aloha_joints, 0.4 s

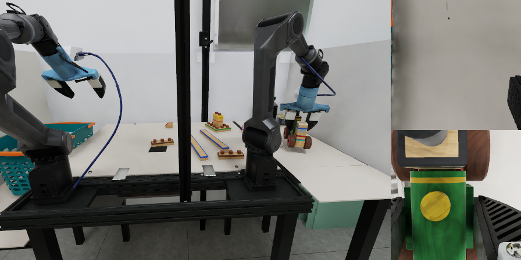R joints -60 88 -56 18 48 -50, 211 -538 90, 32 -12 -94, -34 -94 1, 45. L joints 10 42 -47 -16 60 20, 222 273 231, 67 -9 -74, -11 -99 3, 95. Camera -494 -54 318, 95 -8 -31, -9 -100 0
[0.171, 0.725, -0.824, -0.275, 1.053, 0.345, 0.99, -1.049, 1.531, -0.976, 0.307, 0.844, -0.873, 0.47]

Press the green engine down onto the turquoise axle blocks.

[0.171, 0.725, -0.824, -0.275, 1.053, 0.345, 1.00, -1.072, 1.629, -1.065, 0.298, 0.849, -0.873, 0.00]
